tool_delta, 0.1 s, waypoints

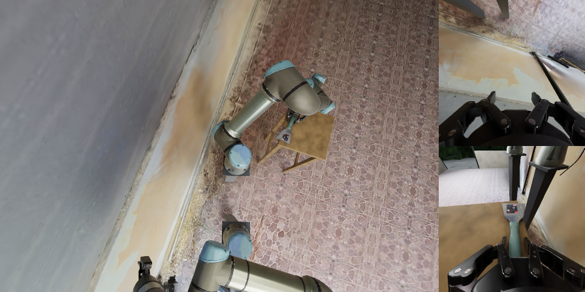R 488 1288 502, -31 75 -58, -88 0 47, 46. L -280 805 -267, -50 87 0, -3 -2 -100, 87. Camera 1302, 0 97 25, 100 0 0

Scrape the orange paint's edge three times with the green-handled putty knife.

R502501498501500498499
